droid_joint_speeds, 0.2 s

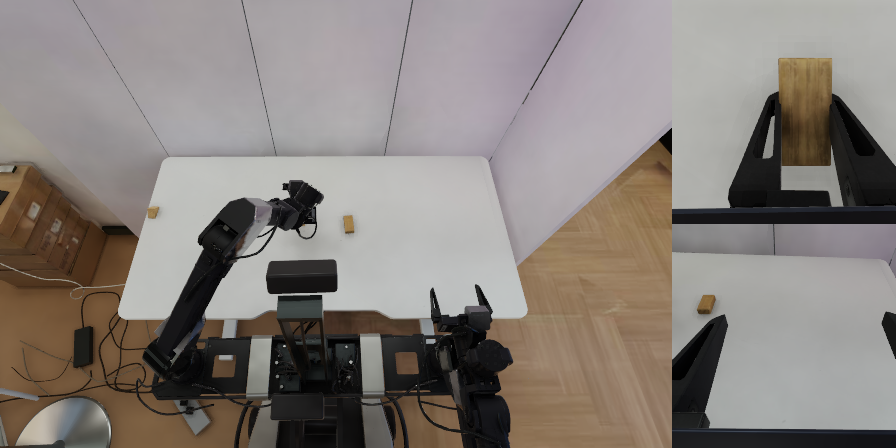R joints 1 1 -2 8 2 -1, 117 -325 241, 100 4 -9, 4 -100 3, 98. L joints -38 143 -89 7 20 -34, 442 54 58, 57 0 -82, 1 -100 1, 29. Camera -154 -50 1036, 50 -1 -87, -2 -100 0

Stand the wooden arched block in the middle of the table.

[0.00, 0.00, 0.00, 0.00, 0.00, 0.00, 0.00, -0.19, 0.15, -0.30, 0.21, 0.08, -0.15, 0.86]
